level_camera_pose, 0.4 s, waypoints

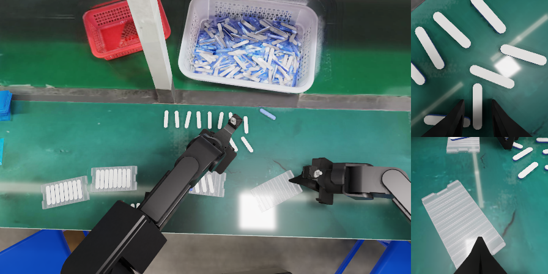R 222 866 134, -73 67 11, 15 0 99, 0. L 36 883 223, 25 92 31, 76 1 -64, 29. Camera 896, 0 96 28, 100 0 0
R555716283427567511515500599000 L509721306525592531576501436029

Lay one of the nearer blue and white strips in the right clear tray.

R555717283427568511514500599000 L509721306524592531577501437003
